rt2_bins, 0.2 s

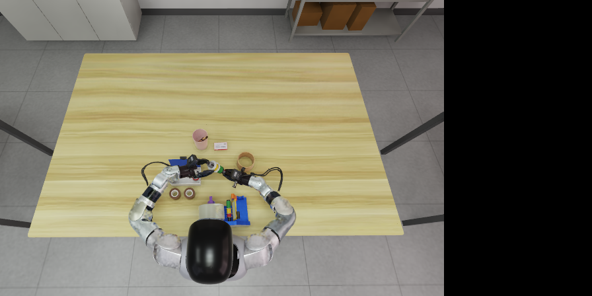R 336 -46 78, 41 83 -39, -91 36 -19, 20. L 336 28 173, 31 -90 -29, 85 40 -34, 59. Camera 14 -26 1101, 40 0 -92, 0 -100 0

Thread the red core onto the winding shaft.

0 128 128 128 128 128 128 255 122 146 131 130 128 128 77
